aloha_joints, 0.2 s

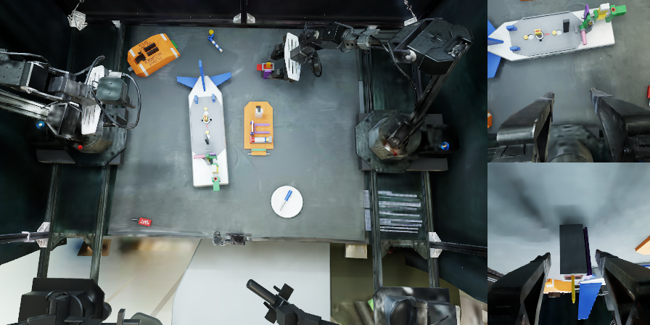R joints -45 17 30 55 28 90, 241 -94 37, -1 56 -83, -100 0 1, 48. L joints -9 -50 38 4 71 -8, -11 268 269, -1 -51 -86, -100 2 1, 39. Camera -248 -16 963, 18 0 -98, 3 -100 0
[-0.153, -0.872, 0.667, 0.072, 1.245, -0.144, 0.60, -0.785, 0.292, 0.522, 0.968, 0.496, 1.564, 0.75]

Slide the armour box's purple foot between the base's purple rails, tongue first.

[-0.134, -0.821, 0.671, 0.076, 1.242, -0.132, 0.61, -0.773, 0.309, 0.502, 0.985, 0.486, 1.547, 0.76]
